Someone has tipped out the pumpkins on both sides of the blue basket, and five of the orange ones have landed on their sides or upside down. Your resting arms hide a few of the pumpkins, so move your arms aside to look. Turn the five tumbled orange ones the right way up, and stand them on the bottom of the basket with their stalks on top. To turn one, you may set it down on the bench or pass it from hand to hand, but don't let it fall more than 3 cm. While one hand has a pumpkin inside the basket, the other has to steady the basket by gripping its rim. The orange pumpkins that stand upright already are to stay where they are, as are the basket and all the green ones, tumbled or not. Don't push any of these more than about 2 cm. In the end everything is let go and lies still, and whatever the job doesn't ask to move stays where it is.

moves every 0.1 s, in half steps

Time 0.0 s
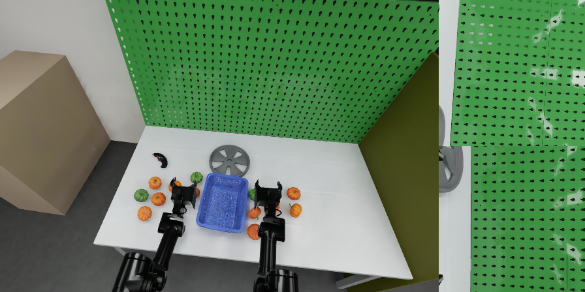C551 R580768418509500600600500491108e559762280 L462770423511486598599495488108e439766291

R503496488494500501500 L493496493494500501500
R507492477490500501500 L486492486490500501500
R516482450480502502500e539506443 L468482470480500504500e430502456
R521482427470502504500e558502428 L458480457472502505500e403496447
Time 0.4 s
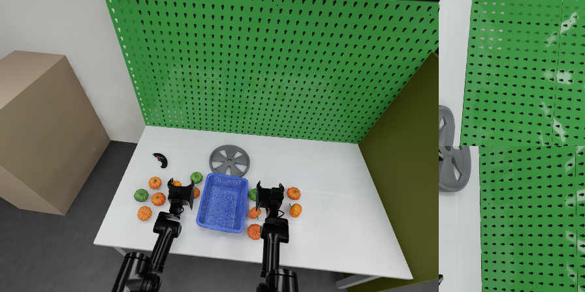C551 R582766414510508599599502490108e561763275 L458769421510496599599494490108e434766286

R523472409466500500500 L457466443469506510500
R528472402462500501500 L454468437465504508500
R528466402462502503500e556488463 L444460438465502508500
R528464402462502503500e557486485 L442460441463502509500e423474483
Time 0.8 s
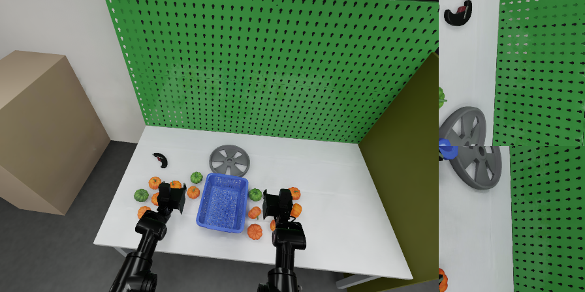C551 R587761393510539592599502489108e572762265 L448763408513526596599495488108e417764277

R529462404462500501500 L438456441465502508500e434476502
R531458408464502500500 L439454443467502512500
R528452412466502502500 L437456445465500510500
R528448414466502502500 L435452449467500508500
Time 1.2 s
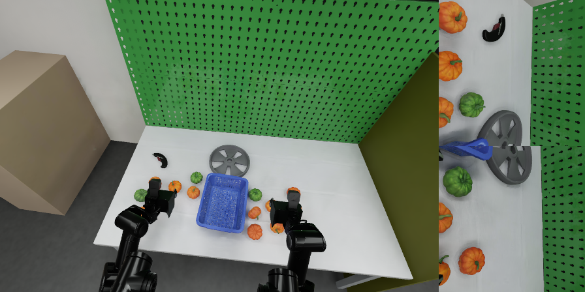C551 R591756377510558581599501487108e580759268 L438759395513554583599498486108e409760281

R532454395458500505500e702384471 L432444456469500508500
R546442367448502504500e731340442 L434444458469498508500e429448581
R554438364448504504500e717326433 L430452456465500508500e367408549
R558446364446506505500e695320430 L425456445459500509500e327368519
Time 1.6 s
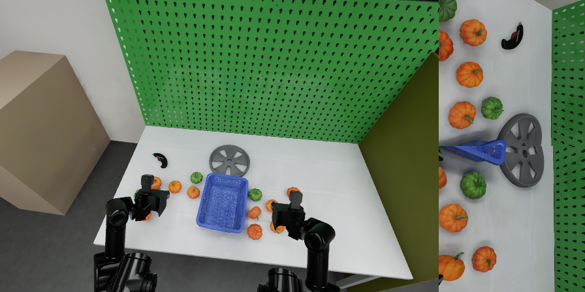C551 R591752369507566575599501489108e599748264 L431751388513567573599498485108e401753291

R553456387452508504500e654340441 L425462449463500511500e337362500
R542468416462506501500e613366454 L434476456467498510500e366370490
R528484450476504499500e565414474 L457496479481496510500e431424492
R516500482491502495500 L485508492493498507500
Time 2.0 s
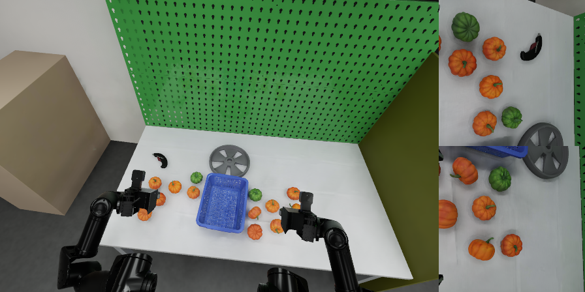C551 R597747357508578561599501486108e616730257 L422747382509578562599500486108e381736290

R503506496 L500508496
hold
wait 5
R494510499497504504500 L516502500495504495500
R488520497493506509500 L532504498488506487500
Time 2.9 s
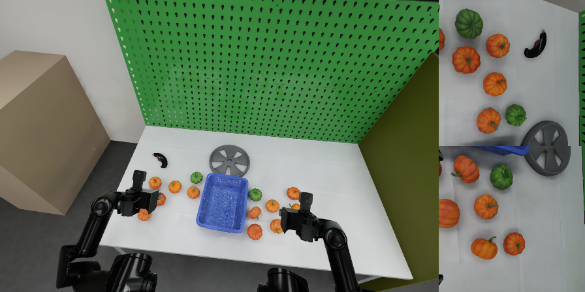C551 R597748357509579561599501484108e616730257 L423748381510579560599499485108e380735291

R473542493486514518500 L566506500479512476500e475450525
R465558492483522524500e507486489 L593510499472516469500e477442543
R452576488478526531500e507488489 L612516496466520466500
R450584484474528531500 L629516498461524460500
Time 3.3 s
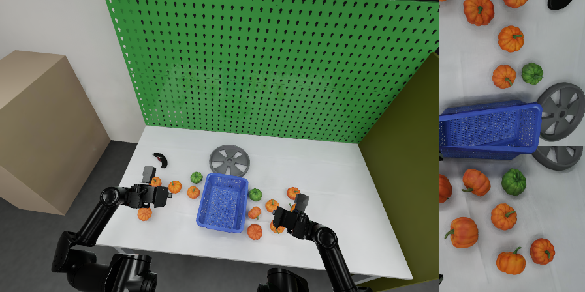C551 R589761355502588548593516467108e617729256 L444751379538585537592469477108e379727300

R446586484474530533500 L635512502460524456500
R444580491476532537500e486520504 L637508503460524456500
R441580493477532539500e489516505 L641510501460524455500
R448580490474532535500 L641508503460524455500
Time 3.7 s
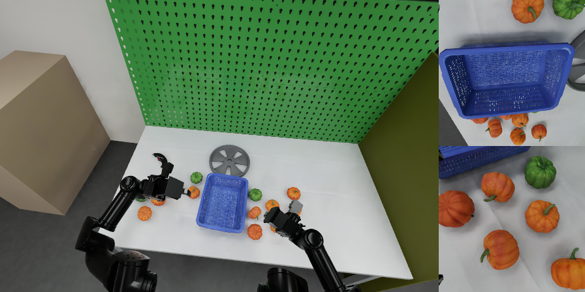C551 R579776353490593534579528446108e614733256 L468754378564576508576439476108e389731314

R447578492476532535500 L641510501458524455500e599522583
R441578493476532537500e470536506 L643510501458526455500e611514581
R445572493478530535500e477526507 L627510501463522460500
R455562495481526528500 L615506502467520464500
